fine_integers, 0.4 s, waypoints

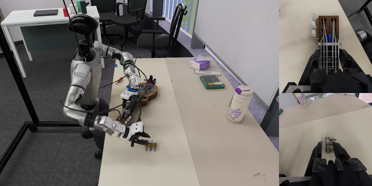R 306 -340 45, 87 4 -48, -7 -97 -21, 28. L 206 -131 44, -23 -44 -87, -89 46 0, 44. Camera 257 -963 768, 1 81 -59, 100 -2 0
30568,-34014,4489,-25712,2522,-15104,2815,20610,-13127,4380,13854,-22873,3624,4395

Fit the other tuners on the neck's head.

31981,-33955,3225,-25802,2490,-15010,2850,20591,-13134,4368,13870,-22874,3614,2838
